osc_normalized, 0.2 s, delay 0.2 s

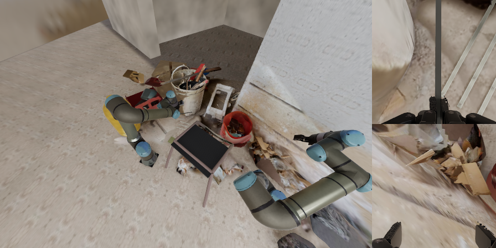R 367 -564 414, 47 1 -88, 1 100 1, 88. L 518 411 144, 20 -15 -97, -87 -49 -10, 7. Camera -297 17 1163, 56 22 -80, 36 -93 0

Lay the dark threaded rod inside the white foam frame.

[0.000, 0.000, 0.000, 0.000, 0.000, 0.000, -1.00, 0.004, 0.011, -0.013, 0.013, 0.007, -0.013, 1.00]
